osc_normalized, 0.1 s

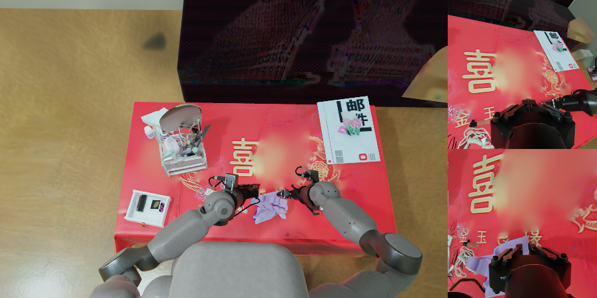R 457 -235 19, 22 43 -87, 5 -90 -43, 12. L 452 -137 170, 47 -51 -72, -28 -86 43, 0. Camera 63 -20 1426, 39 2 -92, 3 -100 -1

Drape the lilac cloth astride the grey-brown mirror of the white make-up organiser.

[0.002, 0.000, -0.001, -0.002, 0.000, -0.005, 1.00, 0.000, 0.000, 0.000, 0.000, 0.000, 0.000, 1.00]
